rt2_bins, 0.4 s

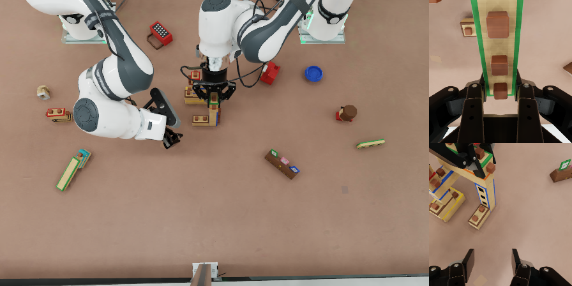R 550 -92 189, -25 44 -87, 87 49 0, 52. L 454 34 182, 28 0 -96, 4 100 1, 33. Camera 885 16 1050, -32 2 -95, 1 100 2

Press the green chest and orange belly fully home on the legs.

0 128 128 128 128 128 128 107 129 126 128 129 129 128 105
